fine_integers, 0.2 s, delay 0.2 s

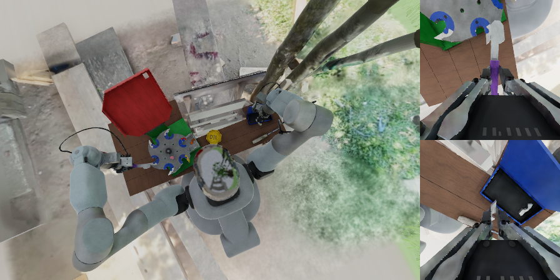R 246 -391 488, -6 8 -99, 48 -87 -10, 11. L 245 399 602, -16 -19 -97, -95 28 10, 18. Camera 51 23 1626, 17 -7 -98, -37 -93 0
24629,-39062,48758,-29490,-7612,517,1069,24502,39925,60225,17433,-23102,803,1780

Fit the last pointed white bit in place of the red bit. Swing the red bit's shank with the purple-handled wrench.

23962,-36477,48766,-28313,-10571,490,0,27042,33866,61105,17771,-22975,1033,0
